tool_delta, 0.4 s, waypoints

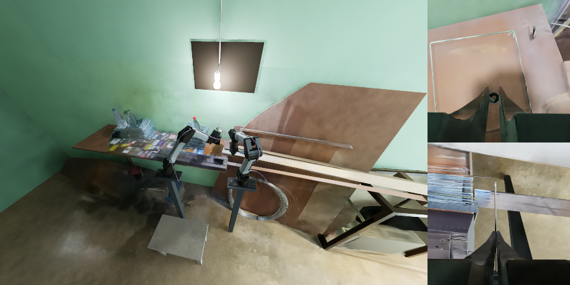R 177 837 849, 3 96 29, 99 0 -11, 1. L 60 887 1091, 40 51 76, 89 -2 -46, 11. Camera 934, 0 63 77, 100 0 0

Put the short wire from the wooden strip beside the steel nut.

R500500500500500500499 L475497511499495504489
